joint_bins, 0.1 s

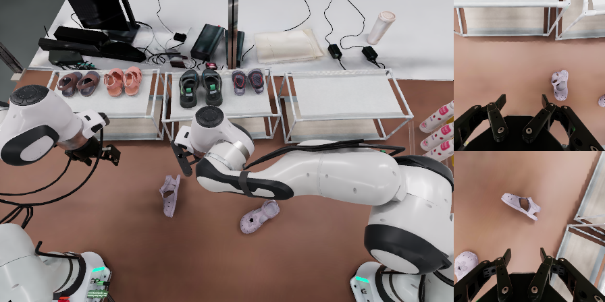R joints 59 33 0 -89 3 131 -61, 371 115 173, 4 18 -98, 87 48 12, 72. L joints -49 -40 32 -155 22 117 -35, 335 438 253, 0 0 -100, 4 -100 0, 83. Camera 6 6 1012, 46 2 -89, 3 -100 0

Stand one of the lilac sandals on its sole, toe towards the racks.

129 133 135 133 124 129 109 234 128 128 128 128 128 128 128 250
